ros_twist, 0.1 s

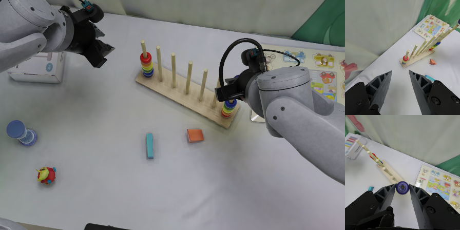R 422 -127 250, 45 20 -87, 41 -91 0, 28. L 456 165 259, 35 -36 -86, -71 -70 0, 38. Camera 81 -39 1092, 28 4 -96, 16 -99 0

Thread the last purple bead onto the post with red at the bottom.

right_twist: {linear: {x: 0.002, y: -0.005, z: -0.003}, angular: {x: 0.00, y: 0.00, z: 0.00}}
right_gripper: {position: 0.000}
left_twist: {linear: {x: 0.004, y: 0.005, z: 0.014}, angular: {x: -0.02, y: -0.04, z: 0.01}}
left_gripper: {position: 0.038}
